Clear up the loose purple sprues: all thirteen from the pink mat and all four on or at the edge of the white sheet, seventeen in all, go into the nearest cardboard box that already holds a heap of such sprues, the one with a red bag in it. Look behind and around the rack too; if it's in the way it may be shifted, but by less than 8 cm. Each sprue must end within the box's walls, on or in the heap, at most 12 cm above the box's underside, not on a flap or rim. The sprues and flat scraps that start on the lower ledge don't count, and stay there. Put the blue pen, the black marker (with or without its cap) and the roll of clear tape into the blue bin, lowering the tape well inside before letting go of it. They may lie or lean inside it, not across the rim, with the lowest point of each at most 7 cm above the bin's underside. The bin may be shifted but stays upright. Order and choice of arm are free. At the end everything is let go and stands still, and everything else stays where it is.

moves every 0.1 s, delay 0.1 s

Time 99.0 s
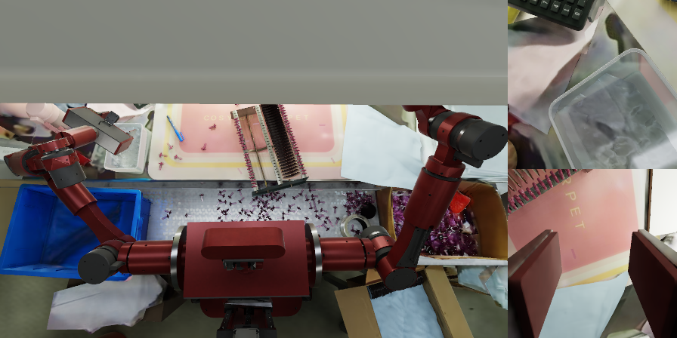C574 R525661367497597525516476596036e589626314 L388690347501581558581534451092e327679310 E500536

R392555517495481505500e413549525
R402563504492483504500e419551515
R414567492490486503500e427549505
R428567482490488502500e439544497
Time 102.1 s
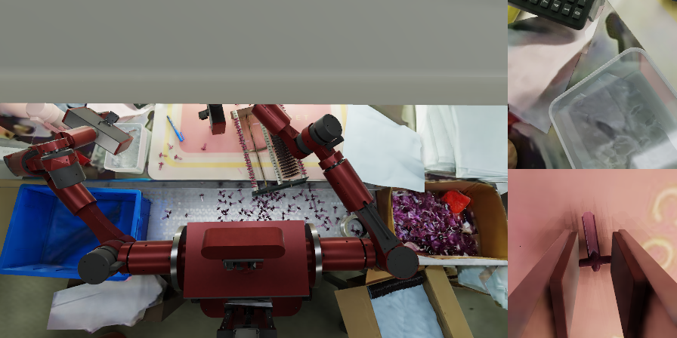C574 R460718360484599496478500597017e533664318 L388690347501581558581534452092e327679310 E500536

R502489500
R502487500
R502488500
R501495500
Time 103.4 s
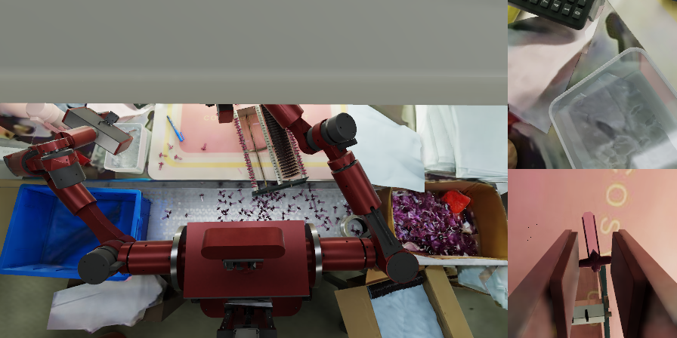C574 R474697365487599505484493598017e544650318 L388690347501581558581534452092e327679310 E500536

R567456501506509492490e555465507
R582462493504510488490e560462501
R595467485501512485490e564460494
R607475473498515483490e569460487
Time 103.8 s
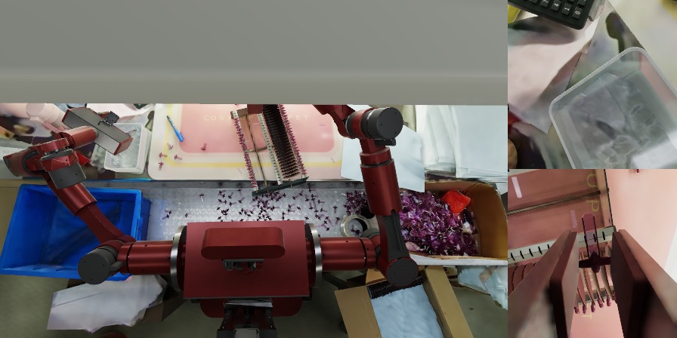C574 R502682363502599512496489599017e564637320 L388690347501581558581534452092e327679310 E500536

R614482462495518482490e573462480
R620487451491520481490e573465473
R619489439488522482490e573470466
R612491429485523483490e570475461
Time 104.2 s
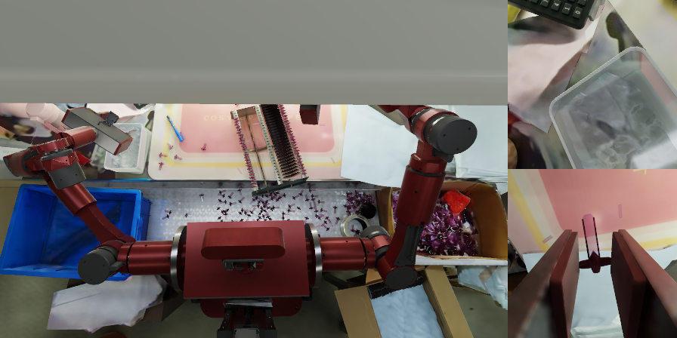C574 R552675346532595497521496598017e594622312 L387690347501581558581534452092e327679310 E500536

R602492423483522485490e565482459
R586492421482521488490e559488459
R571492424482520490490e552493461
R555493432484517492490e543498465
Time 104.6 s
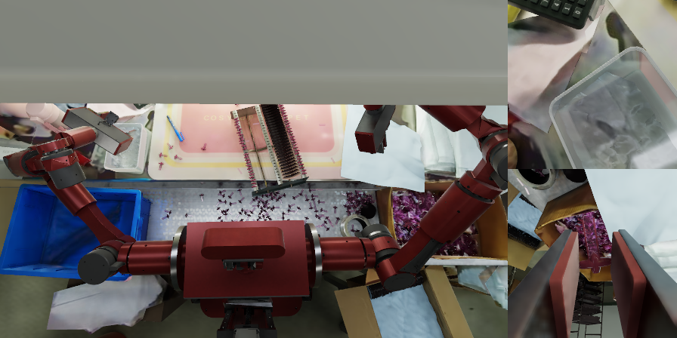C574 R597671310545578457556512582017e623614295 L387690347501581558581534452092e327679310 E500536

R541493444486513495490e535500470
R527494460489509497490e524502479
R515497477494505498490e514501488
R505499492e505501495
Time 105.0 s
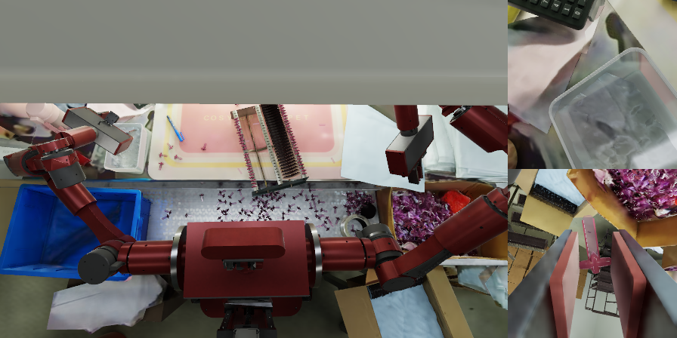C574 R611669292542567439568520570017e635614285 L388690347501581558581534451092e327679310 E500536

hold
hold
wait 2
R508505497503503499490e508501491
R529519488510508498490e527503468
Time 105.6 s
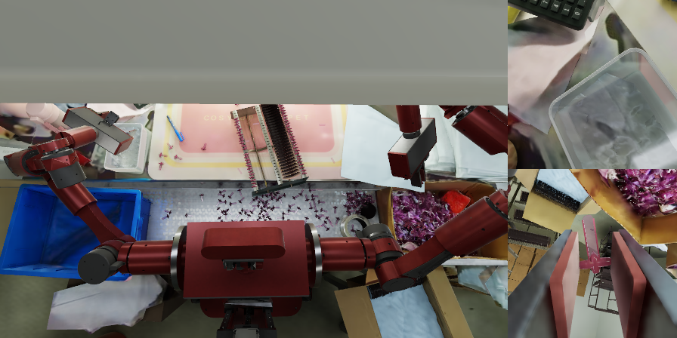C574 R611669292542567439569520569017e638615282 L388690347501581558581534452092e327679310 E500536

R551539478517514498490e548510441
R565561470522517499490e562525420
R566582465525516501490e568545410
R551597468524512505490e565565414
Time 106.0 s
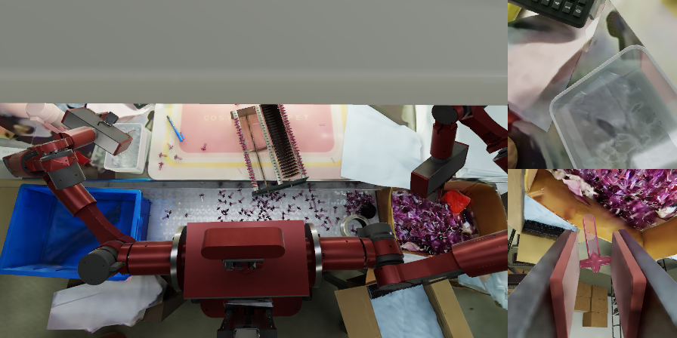C574 R638694280531584455584498554017e660626255 L387690346501581558581534452092e327679310 E500536

R529604476522506509490e556579429
R507597487519502510490e542581449
R491576497515499509490e529569469
R489546500508498507490e515543486
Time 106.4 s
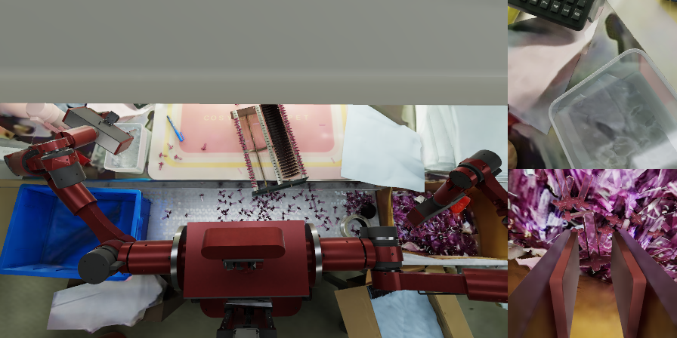C574 R645731273518595476588495547017e679651231 L388690347501581558581534451092e328679310 E500536

R495516502504499503490e505517495
R499503500
hold
hold
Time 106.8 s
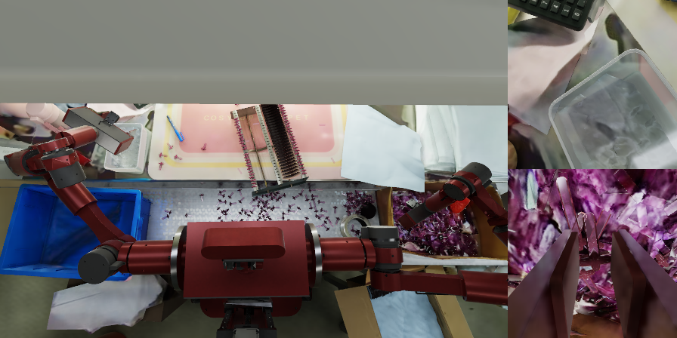C574 R643739273514597482587496548017e683660227 L388690347501581558581534451092e328679310 E500536

hold
R500499501500500500520
R500498500500500500520
R500499500499500500508
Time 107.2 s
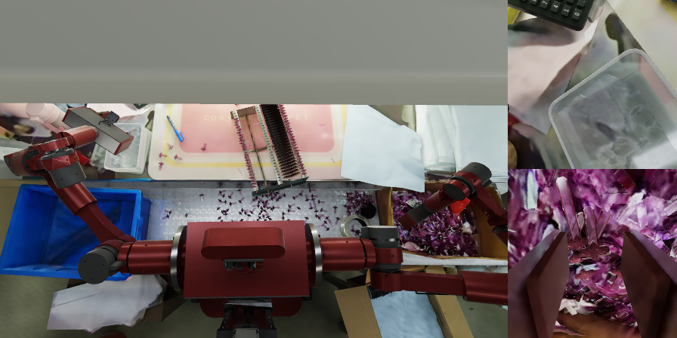C574 R643739273514597482587496548037e683660227 L388690347501581558581534451092e328679310 E500536

hold
hold
hold
R500491500499502499500e498494501
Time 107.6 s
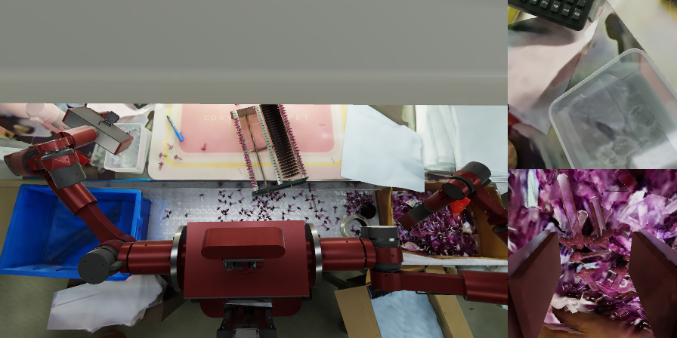C574 R643739273515597481587496549037e681657229 L388690347501581558581534451092e328679310 E500536

R501468500495508497500e490471508
R497441502491514494500e478445521
R484421509488516492500e466429537
R466413517486514492500e456427555
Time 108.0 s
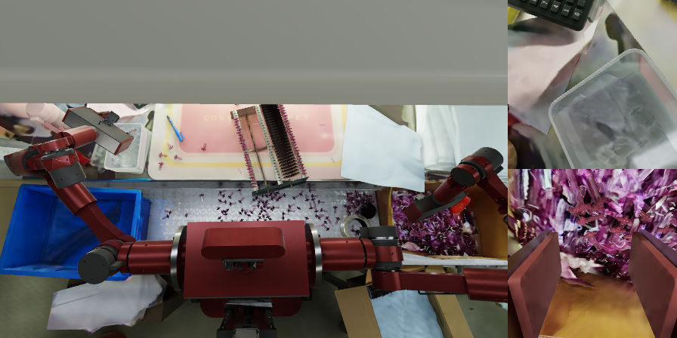C574 R641720274517594471594494535037e675644235 L388690347501581558581534451092e328679310 E500536

R449416522485509493500e448435567
R441430523485504495500e447450569
R445449520487500496500e453467561
R464472512492499498500e470484539
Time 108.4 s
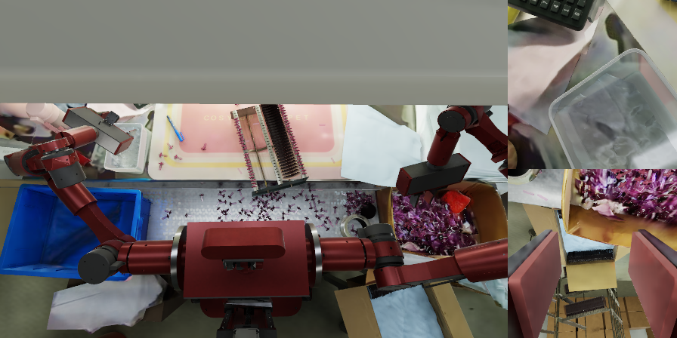C574 R620687283520584450597491525037e656620259 L388690347501581558581534451092e327679310 E500536

R486491504497499500500e489495514
R497499501
hold
hold
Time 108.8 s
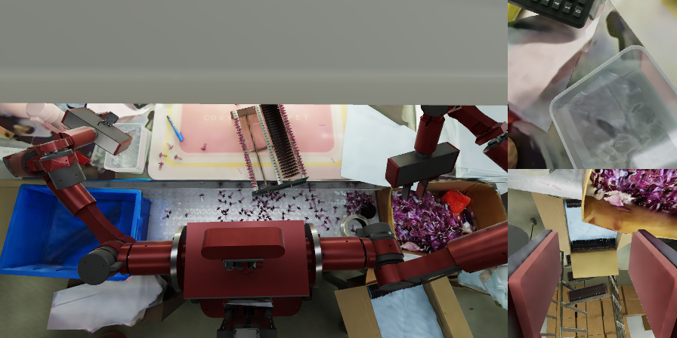C574 R613682285522582446596491526037e648616268 L387690346501581558581534452092e327679310 E500536

hold
R498499504501500499500e497498503
R493497517505501496500e488494509
R485495534510501493500e477489518
R475492550514501491500e465486527
R462490563518501490500e454486534
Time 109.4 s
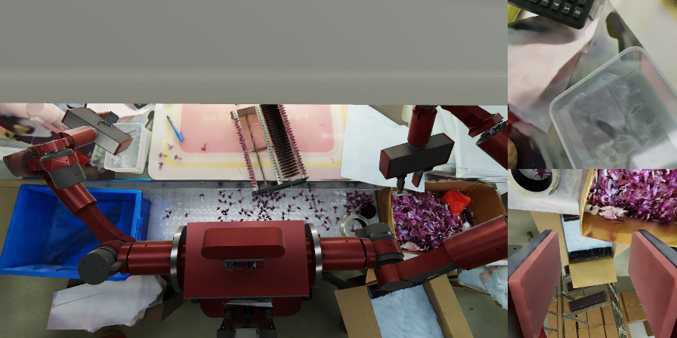C574 R608680295527585455596482523037e641613273 L387690347501581558581534452092e327679310 E500536

R448490572521501490500e443488540
R432491577523500492500e433492543
R416495577524499494500e424499545
R400500572524498498500e417507544
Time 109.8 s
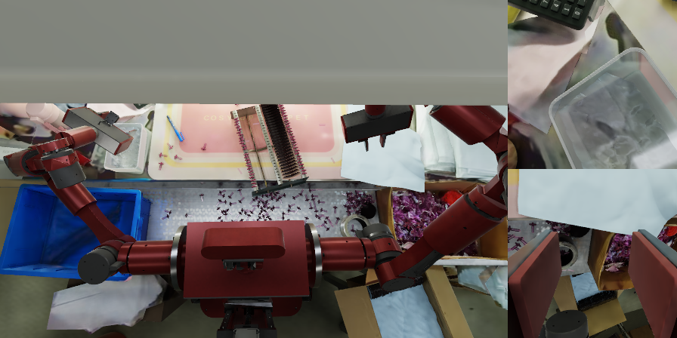C574 R583676326538591484593464512037e615609289 L388690347501581558581534452092e327679310 E500536

R384507563521498502500e412517542
R376515549518499506500e409526536
R370523533516499509500e410533527
R371529517512500511500e412540519
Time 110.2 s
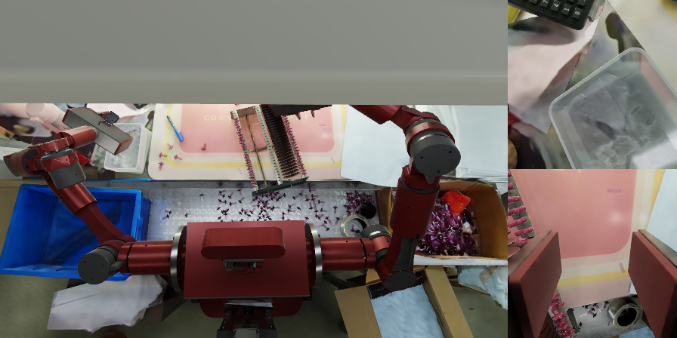C574 R532680350532594514595468502037e578617304 L388690347501581558581534452092e327679310 E500536

R378535501507502513500e417544510
R387539489503504513500e424545500
R400541479501505512500e431545493
R416541472499505510500e442541488
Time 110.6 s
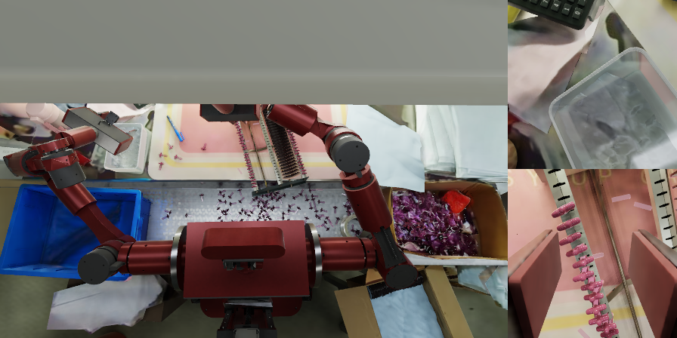C574 R476696347512597523599489493037e541637306 L388690347501581558581534452092e327679310 E500536

R432537471497505509500e452536485
R449531473496505507500e463529485
R465523478497504504500e473522487
R480515486498502502500e484514491
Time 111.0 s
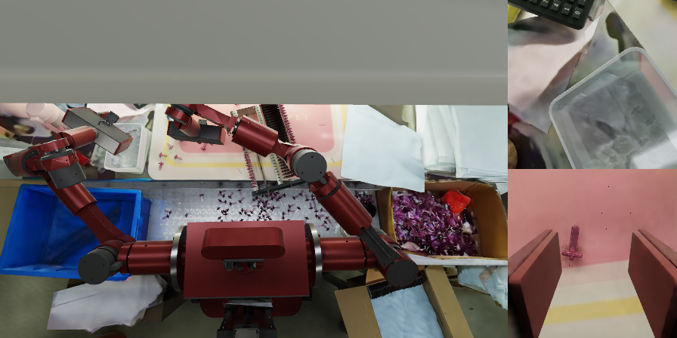C574 R453709336504598518599499486037e525649301 L388690347501581558581534452092e327679310 E500536

R493506494e494505497
hold
hold
hold
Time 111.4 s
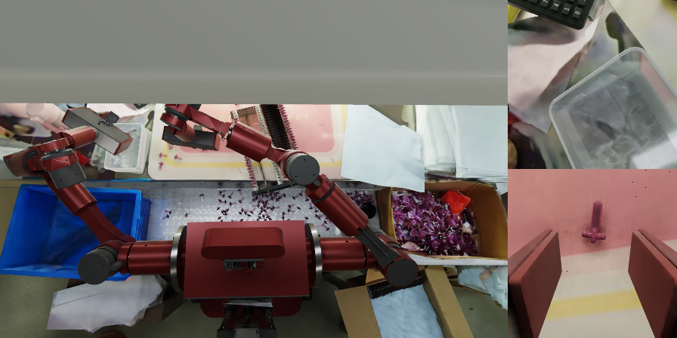C574 R451711334503599517599500486037e522651300 L388690347501581558581534452092e327679310 E500536

hold
R500505502
R501510505
R502512505
R501512504
R500507502
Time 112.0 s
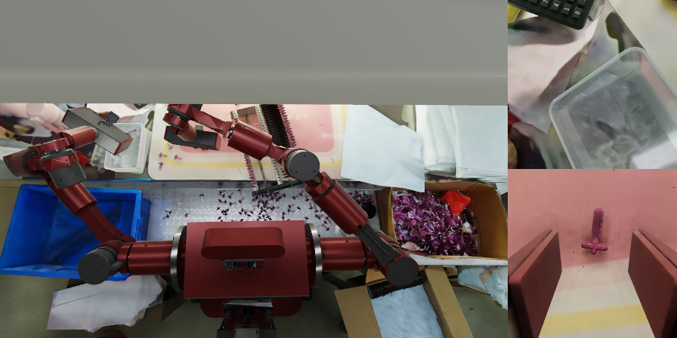C574 R451715336502599517599500485037e523653302 L388690347501581558581534452092e327679310 E500536

R500507501501500499500
R501509501
R501508501
R500506501
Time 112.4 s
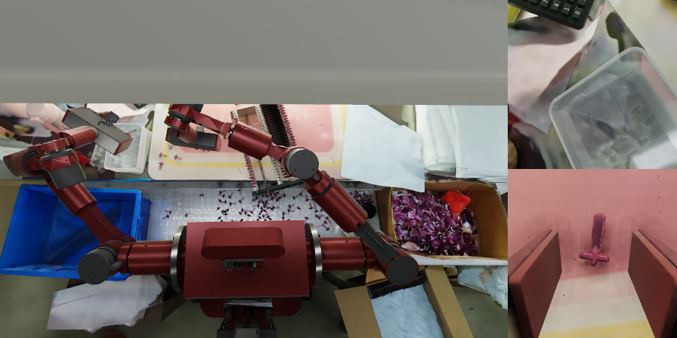C574 R451718337503598518599499485037e523654303 L388690347501581558581534452092e327679310 E500536

R500505501
R500503500500500500463
R500501500500500500463
R500500500500500500484
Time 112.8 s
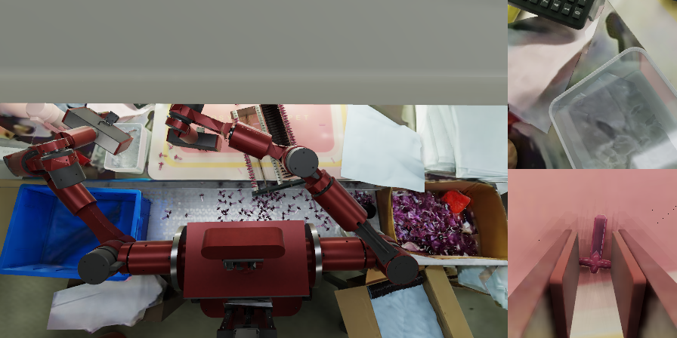C574 R451719337503598518599499485017e524655304 L388690347501581558581534452092e327679310 E500536

R500500500500500500484
R500500500500500500484
R500494499
R500488498
R500489498
R499489498
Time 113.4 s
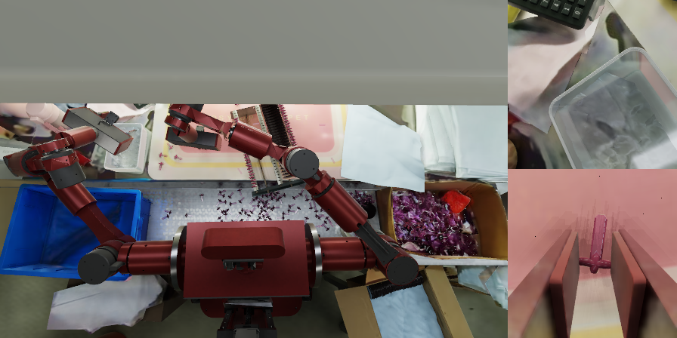C574 R451716337503598518599500485017e523653302 L388690347501581558581534452092e327679310 E500536

R499487497
R500489498
R500495499
hold
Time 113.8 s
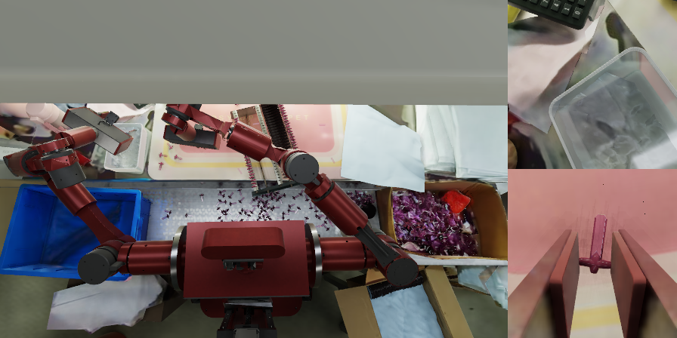C574 R451712336503598518599500485017e522652300 L388690347501581558581534452092e327679310 E500536

hold
hold
R505497504e503497502
R519487513502498497490e512489506
R540474525505497493490e524478510
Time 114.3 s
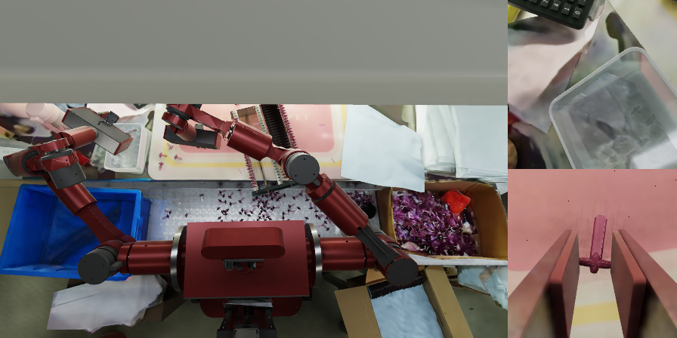C574 R453711337504598518599499486017e525649301 L388690347501581558581534452092e327679310 E500536

R562463533506497490490e538465512
R584454535506497488490e552454510
R606448531504499485490e565446504
R626446521500501483490e574444495
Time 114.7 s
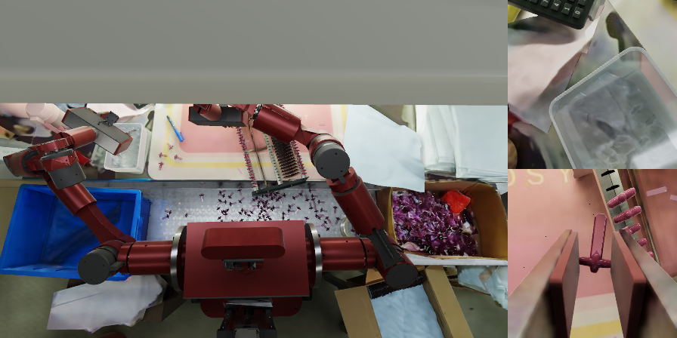C574 R483694351519594527598483491017e542634305 L387690347501581558581534452092e327679310 E500536

R643446507496505483490e583444484
R651451485491508485490e589447471
R652460462486510489490e593454459
R645471440481512495490e593464450
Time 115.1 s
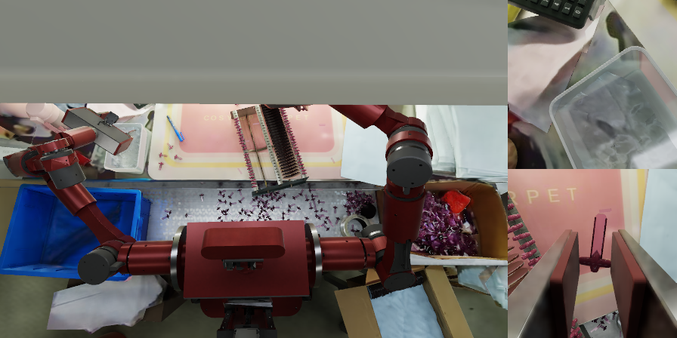C574 R544673351543589516590458488017e577612297 L387690347501581558581534452092e327679310 E500536

R630483423478512500490e590476444
R609494414477511506490e583488442
R584503413477509510490e573498444
R563508420479508512490e563506450
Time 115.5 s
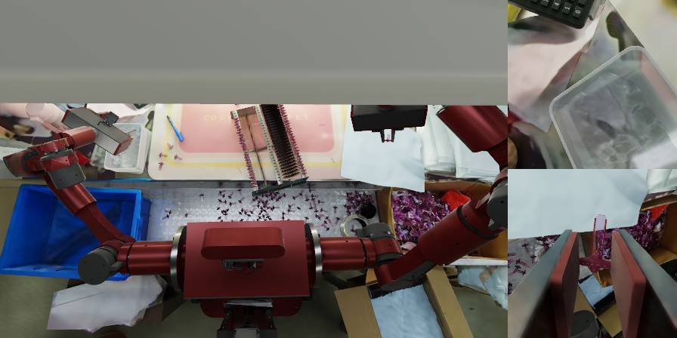C574 R602667314540588474589456489017e617602273 L387690347501581558581534452092e327679310 E500536

R543511432483506513490e550510459
R527509449488503511490e536510469
R513505471493501507490e520507483
R504502490497501503490e507503495
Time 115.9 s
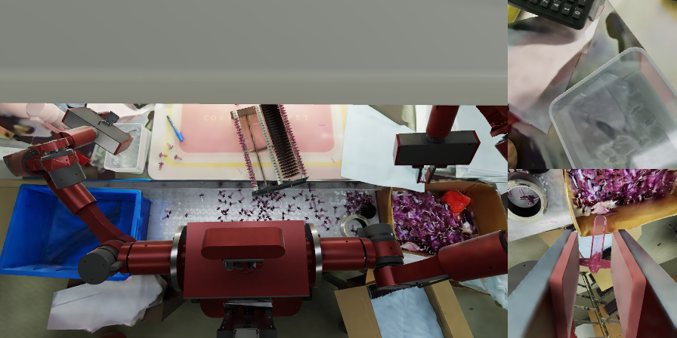C574 R615671293526586456594467491017e634605260 L388690347501581558581534452092e327679310 E500536

hold
hold
hold
hold
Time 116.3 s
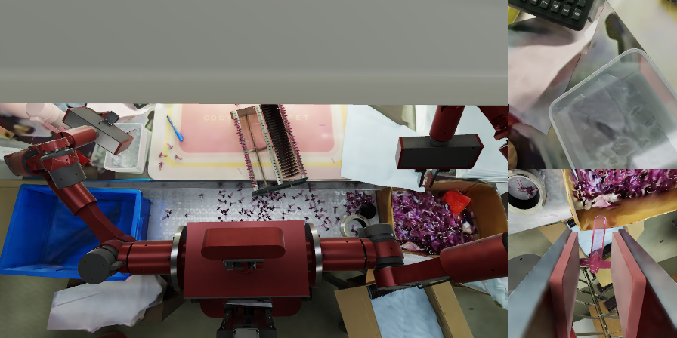C574 R616671291524585454594468491017e636605258 L388690347501581558581534451092e327679310 E500536

hold
R510508499501500500490e506503495
R535529495503501499490e522510484
R563556486504500499490e540521470
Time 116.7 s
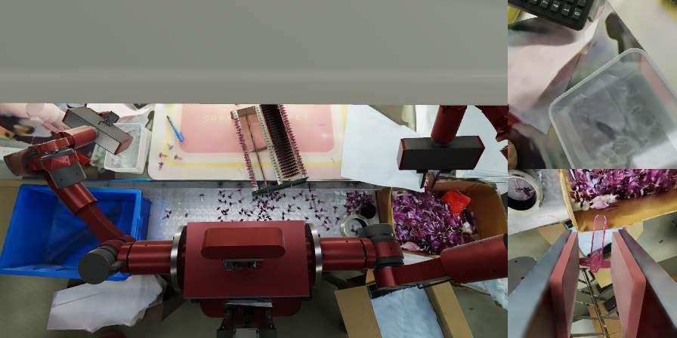C574 R623676291525586455594468491017e642609254 L388690347501581558581534452092e327679310 E500536

R578580474504497501490e552533460
R577596464502493503490e556544456
R561603458501487505490e552550459
R538598459501484507490e544551464
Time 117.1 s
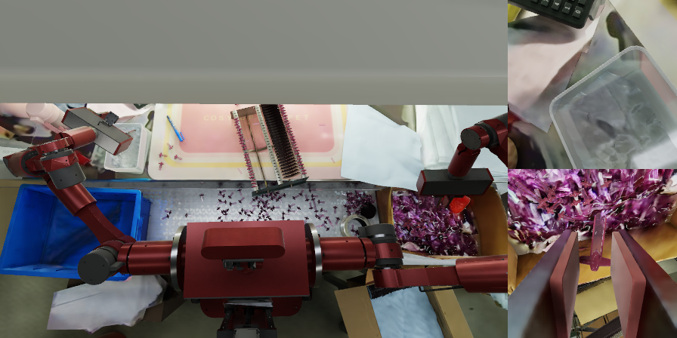C574 R655716277527588461596471501017e661623240 L387690346501581558581534452092e327679310 E500536

R516579467501485508490e533544473
R504549479500489506490e519529485
R500518492500496503490e507511495
R500504499
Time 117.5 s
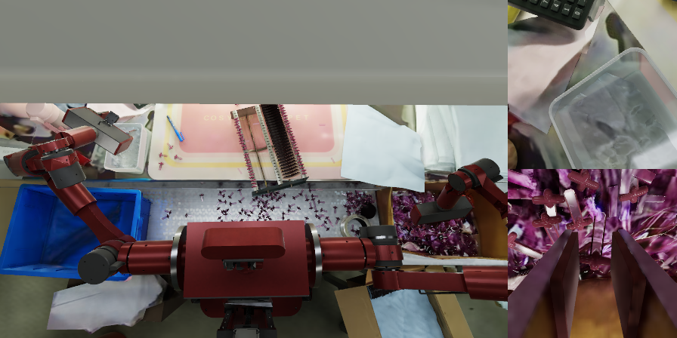C574 R659738267525590465596479516017e672636231 L388690347501581558581534451092e327679310 E500536

hold
hold
hold
R500499500500500500520
R500498500500500500520
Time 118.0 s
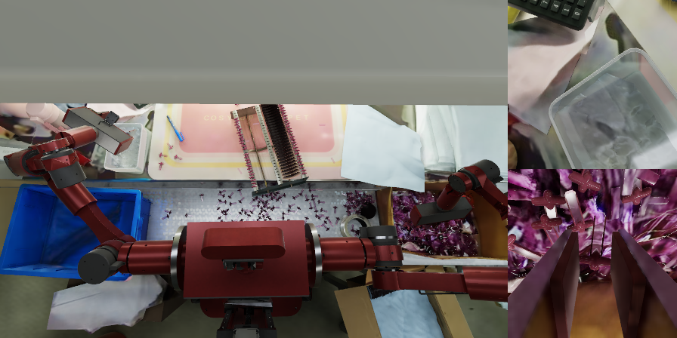C574 R660738267525590465597479516022e672637231 L388690347501581558581534451092e327679310 E500536

R500499500500500500508
hold
hold
hold
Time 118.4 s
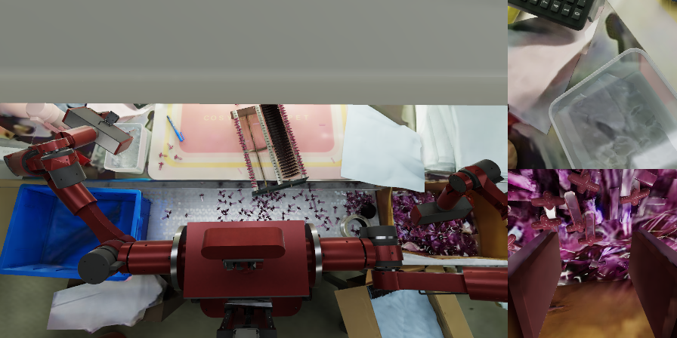C574 R660738267525590466597479516037e671635231 L388690347501581558581534451092e327679310 E500536

R500489505500501499500e495493504
R497461518500504496500e483475511
R487427534500505493500e467456521
R468403545500504494500e451445530
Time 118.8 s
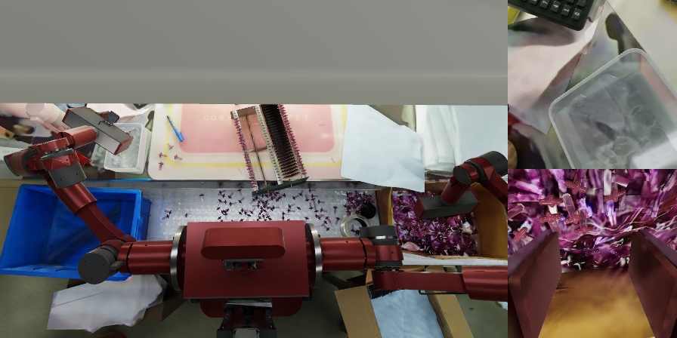C574 R657721275528589465596475511037e662626236 L388690347501581558581534451092e327679310 E500536

R442393548500500496500e437442536
R419399541498496498500e430448540
R409417532496492501500e432460540
R420440518495490502500e442473533
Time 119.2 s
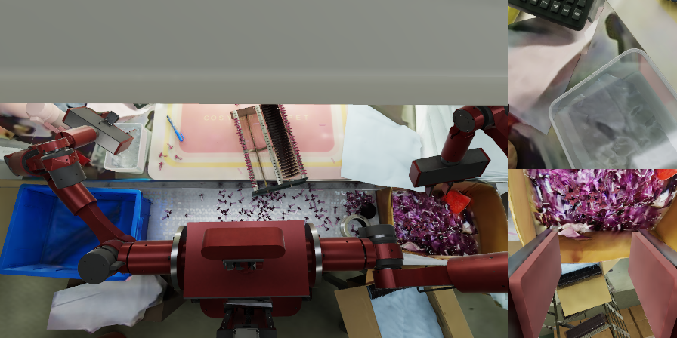C574 R625679292532588464595473517037e639607249 L388690347501581558581534451092e327679310 E500536

R448466508496493501500e463486520
R480488502498497500500e485495508
R497499500
hold
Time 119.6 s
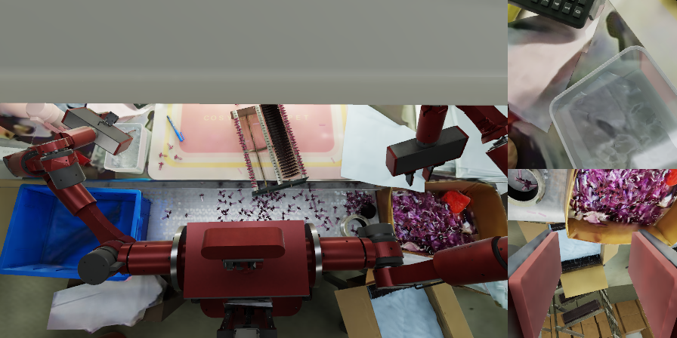C574 R611671294533587463594474524037e626601256 L387690346501581558581534452092e327679310 E500536

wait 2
R495499507502499499500e495499504
R483498527506495498500e483496515
R465499552510488497500e467494530
R442501574513482497500e451495544
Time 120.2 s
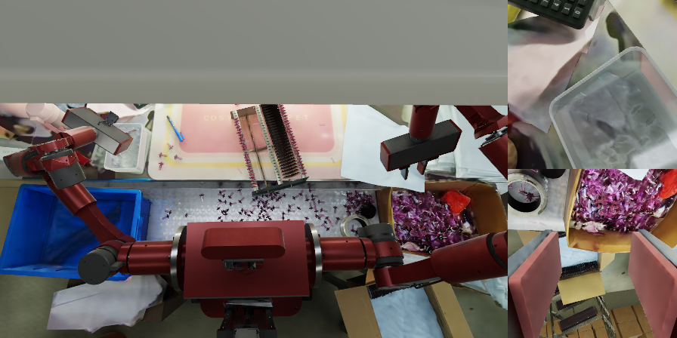C574 R603670305538588473591470530037e617600264 L388690347501581558581534451092e327679310 E500536

R415506588515477499500e436500555
R387516591516472502500e425510560
R358527583514468506500e417522562
R334538566511466511500e410535560
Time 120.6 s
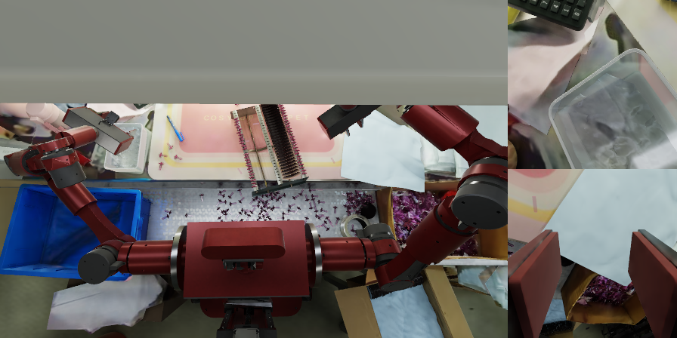C574 R563674338539592506577464552036e594602282 L388690347501581558581534451092e327679310 E500536

R400527530505480507500e447524533
R396531513502481509500e447530527
R339545507502473518500e424550534
R394534496500483512500e449535520
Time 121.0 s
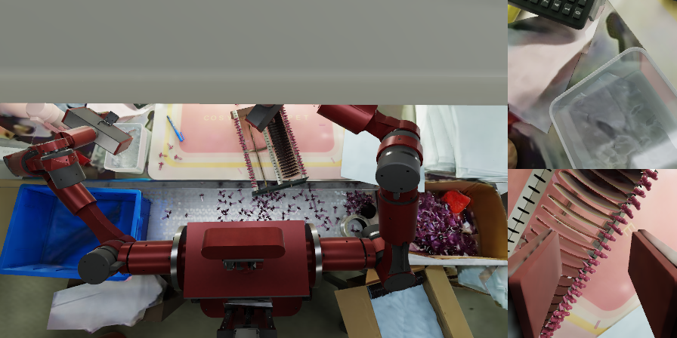C574 R506688352516595526558470575036e565616299 L388690347501581558581534452092e327679310 E500536

R403531483498486512500e454536512
R366538468496481520500e438552511
R368540453493482521500e438555503
R395530453493488517500e449548496
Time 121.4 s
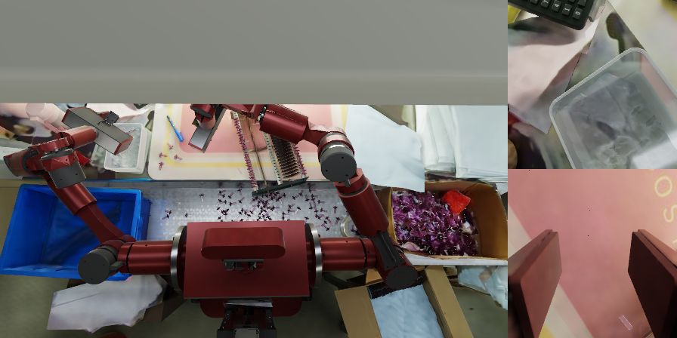C574 R454704341485597521541486590036e541634304 L388690347501581558581534452092e327679310 E500536

R428520462494493512500e464535493
R460513475496496507500e479520494
R486505491498498503500e493508498
R498501499
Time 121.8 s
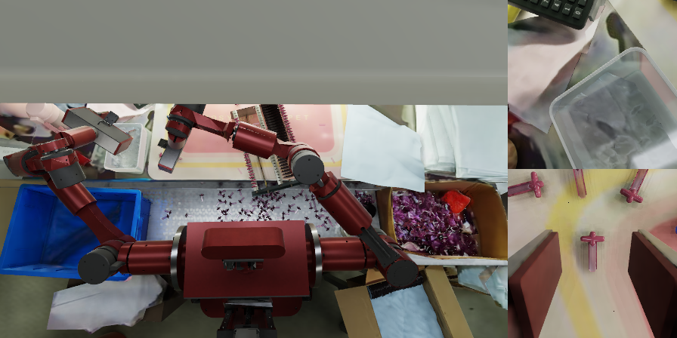C574 R428711327468594512533499594036e527647303 L387690347501581558581534452092e327679310 E500536

hold
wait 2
R498505501
R496509502
R496511502500500499500
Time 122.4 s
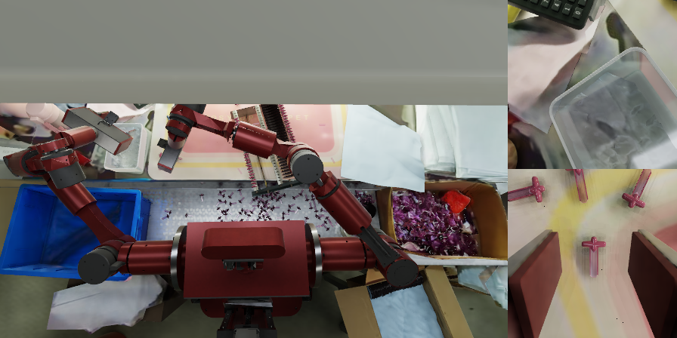C574 R427712328468594511533500594036e527649303 L387690347501581558581534452092e327679310 E500536

R496512502
R497507500
R498506500
R498508501
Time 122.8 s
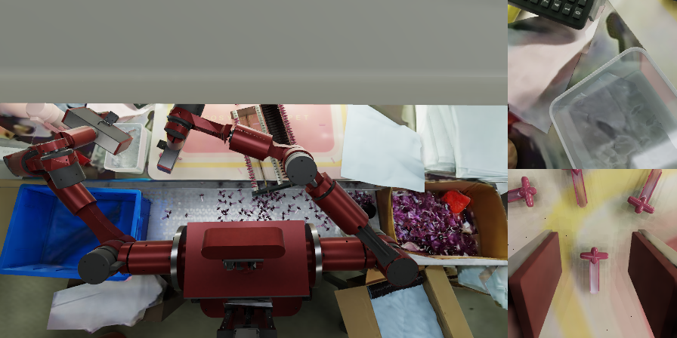C574 R425716328468594511533500594036e524651302 L387690347501581558581534452092e327679310 E500536

R498507501
R498505501
R498505501
R499503500500500500464
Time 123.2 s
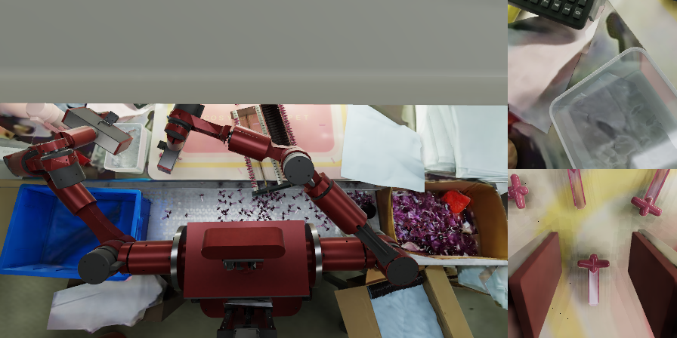C574 R425718328469594511533500594036e524653303 L387690347501581558581534452092e327679310 E500536

R500501500500500500464
R500500500500500500484
R500500500500500500484
R500501500500500500484
R502495499
R504489498
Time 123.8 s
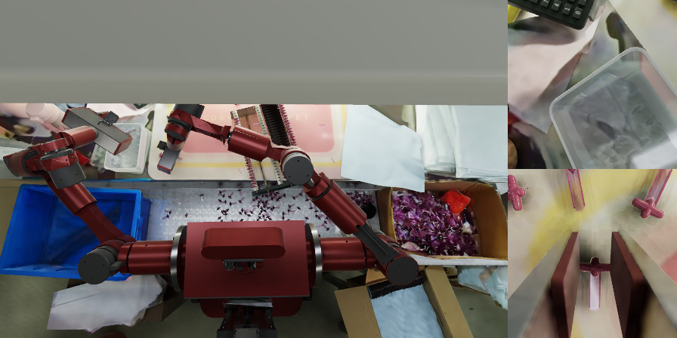C574 R424718329468594512533499594016e524653303 L387690347501581558581534452092e327679310 E500536

R504489499
R504489499
R504488499
R503489499
